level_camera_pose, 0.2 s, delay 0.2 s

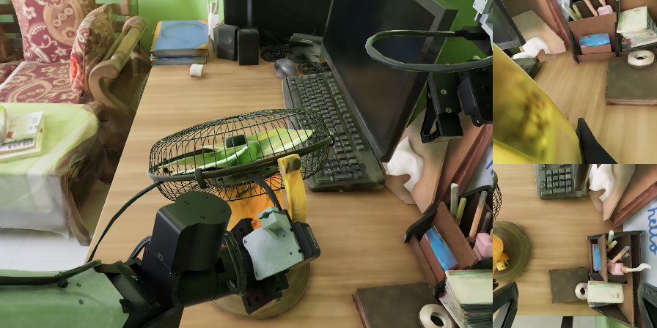R 253 255 336, -3 89 45, 100 2 3, 98. L 66 427 290, 82 37 44, 34 31 -89, 8. Camera 560, -1 67 74, 100 1 0
R563564334497589545600502503098 L516607323582537544534531411008

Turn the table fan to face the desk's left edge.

L520605334556536575570529434000
